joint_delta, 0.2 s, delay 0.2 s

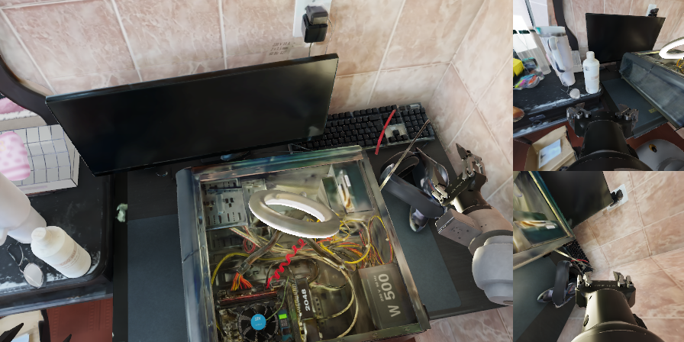R joints -101 -48 16 136 73 -4 64, 480 -393 280, 91 -22 -35, 22 -44 87, 67. L joints 110 -69 -90 -114 -13 29 68, 303 463 150, 76 -30 -58, -36 -93 0, 102. Camera 103 76 984, 50 -9 -86, -17 -99 0

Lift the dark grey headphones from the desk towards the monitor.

R551463341511382569413499
